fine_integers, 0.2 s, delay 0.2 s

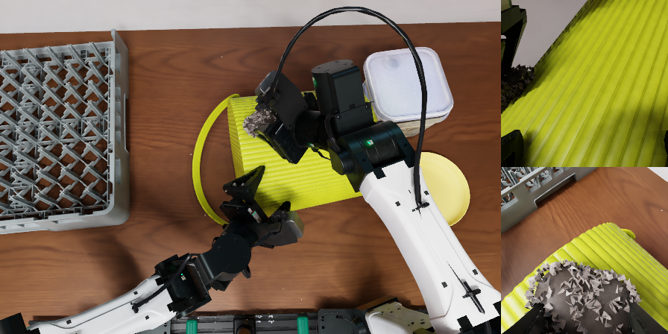R 352 -52 269, 42 62 -67, 80 -60 -5, 44. L 246 -60 213, 80 -55 -24, -54 -50 -68, 90. Camera 66 -15 885, 32 -1 -95, -3 -100 0
35200,-5186,26895,-22903,-11226,-9885,4357,24640,-6041,21340,-18472,15203,-18758,9024

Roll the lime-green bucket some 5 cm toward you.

35167,-3316,26535,-22946,-11311,-9471,3686,24727,-5867,20940,-18505,15138,-18402,9060
